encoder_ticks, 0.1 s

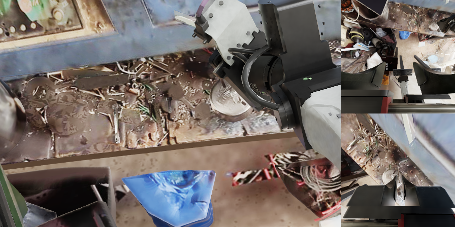R joints 0 106 60 -1 -25 -27, 444 -96 43, 63 42 -66, 59 -81 4, 13. L joints 11 84 110 -86 6 10, 274 189 307, 50 -2 -87, -3 -100 0, 87. Camera 140 -43 714, 39 8 -92, -24 -95 -18
2045,3249,2732,2036,1761,1739,13,2170,3007,3297,1066,2120,2166,87

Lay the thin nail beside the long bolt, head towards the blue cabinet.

2045,3249,2732,2036,1761,1739,5,2170,3007,3297,1066,2120,2166,87
